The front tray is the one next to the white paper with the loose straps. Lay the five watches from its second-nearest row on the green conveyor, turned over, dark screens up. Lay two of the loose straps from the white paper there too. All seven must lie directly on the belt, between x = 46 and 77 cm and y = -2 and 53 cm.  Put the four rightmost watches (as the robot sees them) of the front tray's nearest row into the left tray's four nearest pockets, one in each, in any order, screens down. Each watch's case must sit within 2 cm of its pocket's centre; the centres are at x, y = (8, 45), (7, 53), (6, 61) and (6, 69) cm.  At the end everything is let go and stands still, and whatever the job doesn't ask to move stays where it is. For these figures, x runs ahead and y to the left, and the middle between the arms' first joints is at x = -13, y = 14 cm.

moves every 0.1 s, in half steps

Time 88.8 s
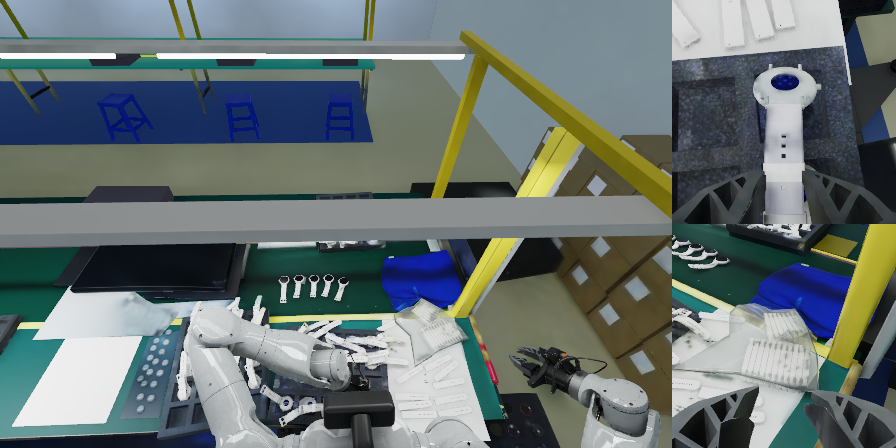C546 R638732335460557572586497551032e617715230 L524777317542590491485497401019e426681327

L542468537482480467490e452546473
L538460557479474460490e438556462
L521454580479470454490e430564445
L491452602481468451490e423564429
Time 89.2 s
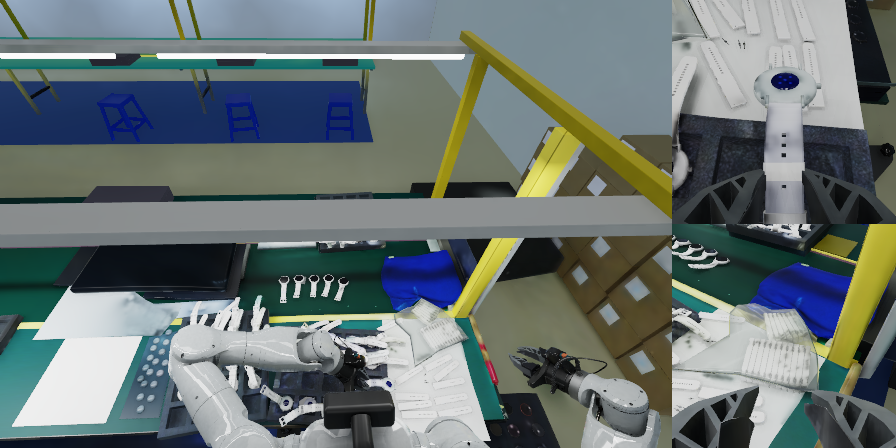C546 R638732335460557572586497551032e617715230 L530768329569572487498485401019e414691318

L450460617485464451490e422560411
L402474622493464457490e423552395
L350492612498466466490e428538381
L303508591504466476490e436518371
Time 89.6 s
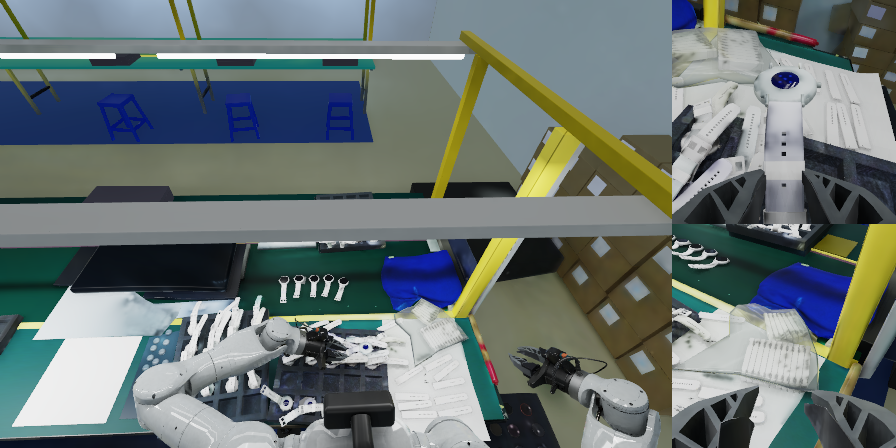C546 R638732335460557572586497551032e617715230 L509762350588548502513479403019e399700297

L266524558509470489490e445496368
L240534517512476503490e457474369
L229534474511484515490e470456378
L230528436508492527490e481438389
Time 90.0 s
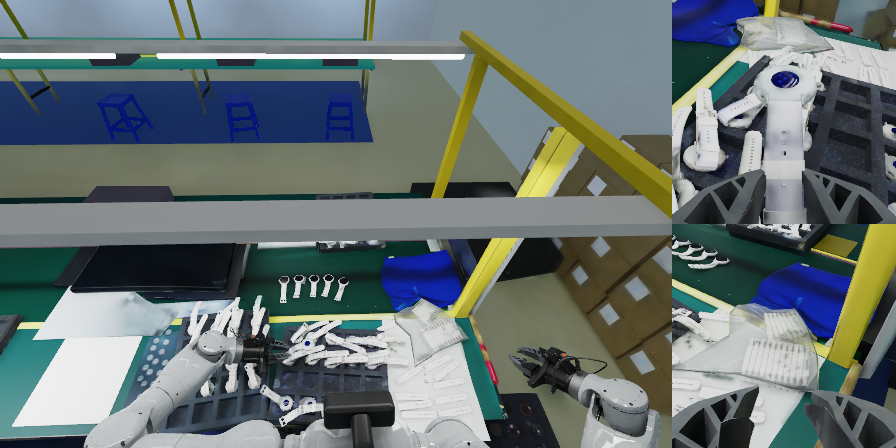C546 R638732335460557572586497551032e617715230 L465766351587547515524486404019e391696274

L241514411506498534490e492428403
L265498394501504538490e503422422
L289484388495508540490e510420441
L319472392491508538490e513424457
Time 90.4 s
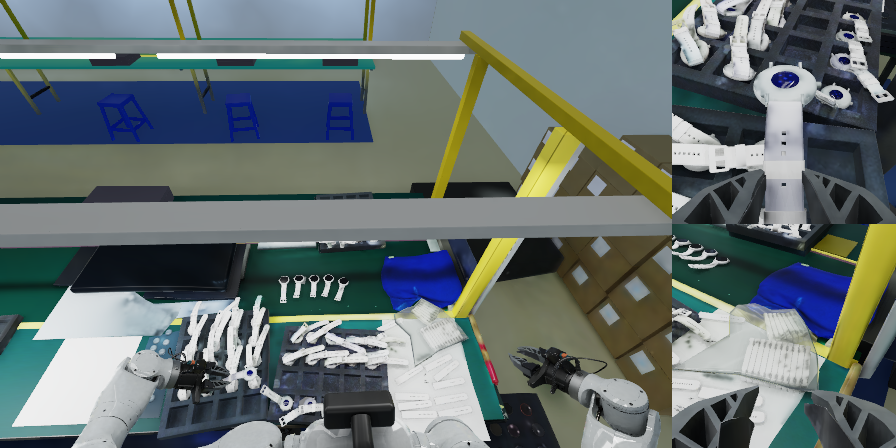C546 R638732335460557572586497551032e617715230 L418766330574566513522494403019e391681258

L358466410492508534490e514436469
L396470431492508526490e513452481
L439478460495504516490e509472491
L473490484497500508490e504488496
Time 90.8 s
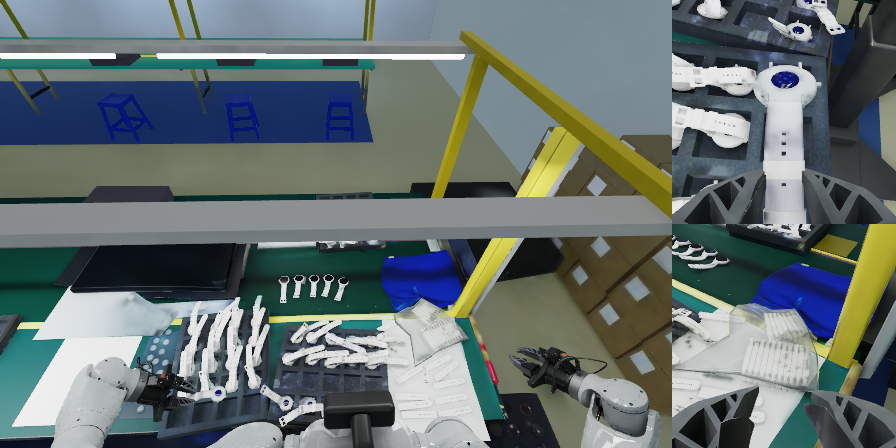C546 R638732335460557572586497551032e617715230 L396760315561579505518492402019e393671253

L492496497
L496500500
L496500500
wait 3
L476510498502500506490e500502506
L422536495503502522490e497504518
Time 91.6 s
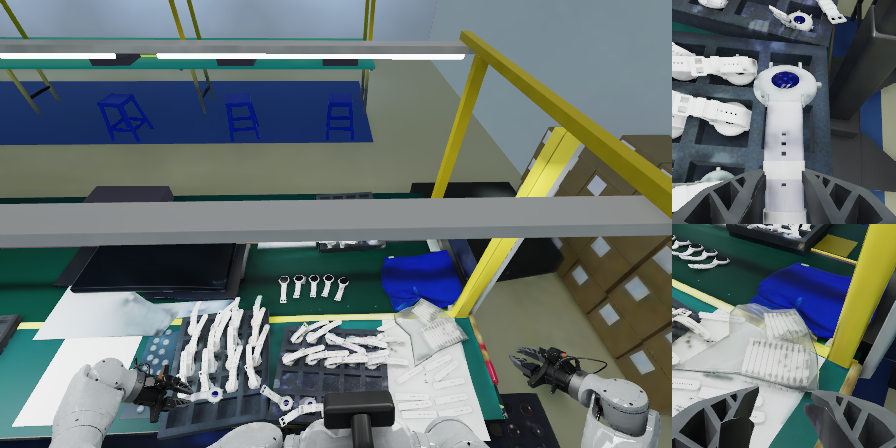C546 R638732335460557572586497551032e617715230 L394761315559580506518493402019e393671253

L367558485504506536490e494508532
L344562471503510542490e494512536
L356550462499510538490e494512532
L406530470499508522490e497512522
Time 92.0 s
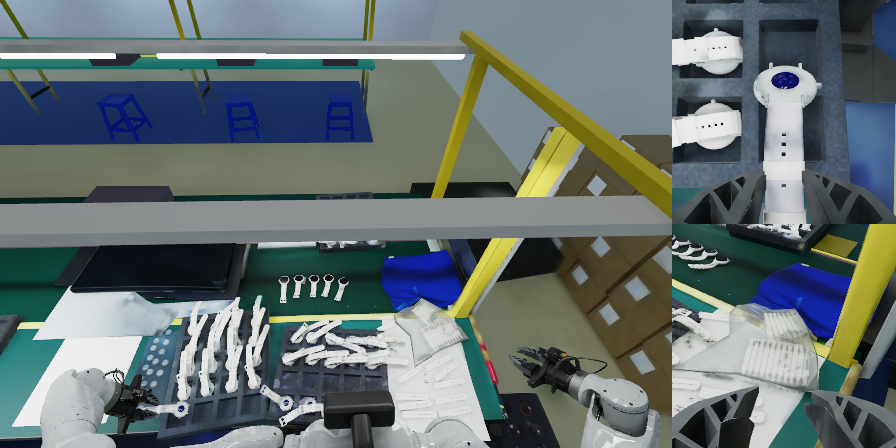C546 R638732335460557572586497551032e617715230 L363772310534594504512500401019e392673259

L461514485499502508490e497508512
L492506497
hold
hold
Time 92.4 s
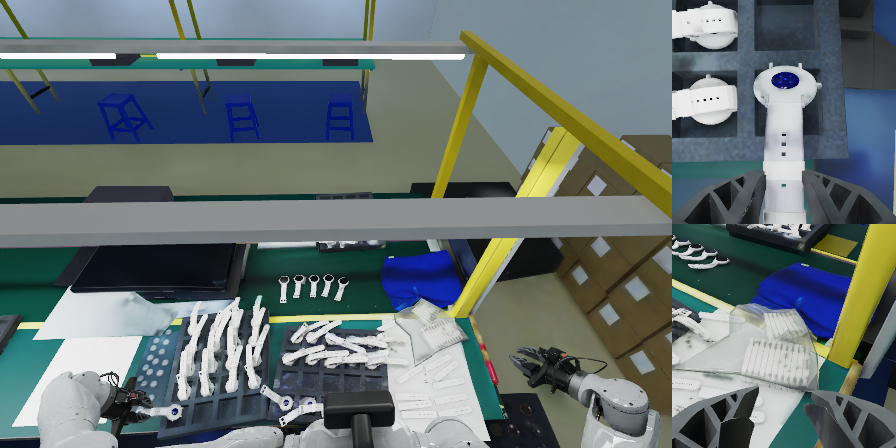C546 R638732335460557572586497551032e617715230 L360773309532595504511501401019e392674261

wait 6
L502510498
L500520498
L500524498498498500490
L498524500
